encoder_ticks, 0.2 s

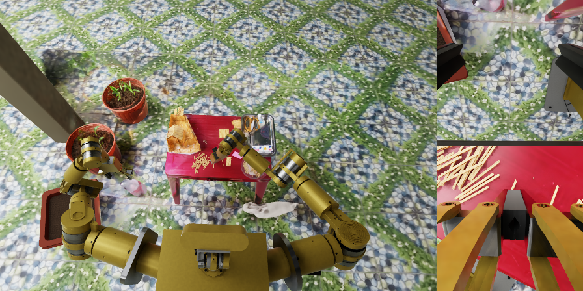R joints -25 101 47 -41 27 85 23, 504 14 28, 25 13 -96, 47 -88 0, 0. L joints 34 48 -63 -115 -78 136 -70, 345 495 120, 0 2 -100, 2 -100 -2, 91. Camera -87 -4 1323, 47 0 -88, 3 -100 2
1762,3192,2580,1579,2359,3012,2311,0,2435,2599,1332,743,1166,3594,1250,91

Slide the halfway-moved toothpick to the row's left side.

1755,3187,2576,1562,2362,3009,2314,0,2435,2599,1332,743,1166,3594,1250,91
